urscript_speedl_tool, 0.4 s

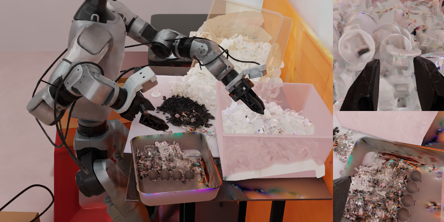R -21 526 935, 74 58 33, 36 6 -93, 82. L 252 593 1085, 67 58 -46, -40 -25 -88, 28. Camera 698, 0 48 88, 100 0 0

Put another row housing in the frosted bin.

speedl(in_tool([0.000, 0.000, 0.000, 0.00, 0.00, 0.00]), a=5) # right
rq_move(0) # right
speedl(in_tool([0.000, 0.002, 0.001, 0.01, 0.00, 0.00]), a=5) # left
rq_move(164) # left
